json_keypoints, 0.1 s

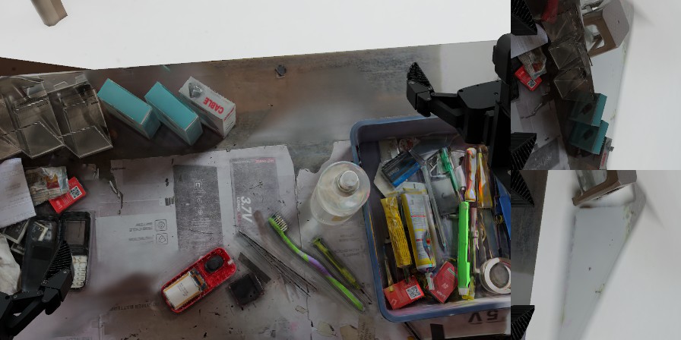R 469 -249 133, 78 8 -62, 13 -99 3, 105. L 272 327 151, 79 -23 -56, -27 -96 3, 105. Camera 170 44 916, 20 -2 -98, -8 -100 0
{"right": {"points": [374.8, -258.9, 206.8, 460.7, -187.4, 130.4, 476.4, -311.5, 134.6]}, "left": {"points": [176.6, 355.3, 218.8, 255.0, 266.9, 152.8, 288.4, 387.5, 149.6]}}

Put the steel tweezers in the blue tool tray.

{"right": {"points": [363.7, -256.8, 208.6, 449.3, -203.9, 130.4, 461.6, -289.0, 133.6]}}
